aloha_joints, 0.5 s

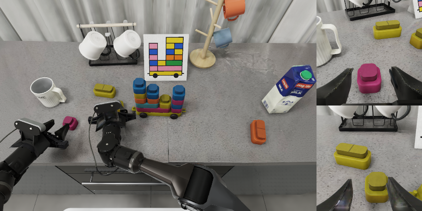R joints 64 134 -114 -75 55 96, 397 163 75, 93 13 -36, 14 -99 -1, 47. L joints 37 74 -27 83 -52 -52, 318 340 79, 89 -25 -38, -28 -96 -2, 45. Camera -3 5 697, 55 -1 -84, 0 -100 1
[0.652, 1.297, -0.478, 1.455, -0.910, -0.903, 0.45, 1.110, 2.345, -1.998, -1.314, 0.956, 1.680, 0.48]

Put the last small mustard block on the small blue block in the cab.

[0.652, 1.300, -0.478, 1.398, -0.918, -0.898, 0.45, 1.110, 2.330, -1.990, -1.329, 0.987, 1.685, 0.48]
